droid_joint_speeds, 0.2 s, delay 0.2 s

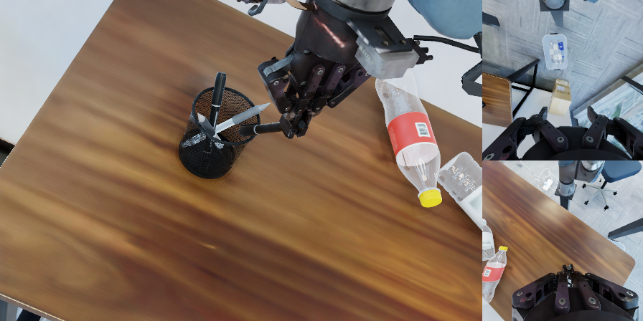R joints 96 -70 59 -69 -92 -13, 568 -228 201, -17 -5 -98, -34 94 1, 9. L joints 72 -127 112 -102 -83 -15, 370 468 268, 48 -2 -88, 1 100 -1, 88. Camera 157 22 706, 54 -29 -79, -3 -95 32

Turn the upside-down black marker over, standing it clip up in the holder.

[0.00, 0.00, 0.00, 0.00, 0.00, 0.00, 1.00, 0.00, 0.00, 0.00, 0.00, 0.00, 0.00, 0.00]
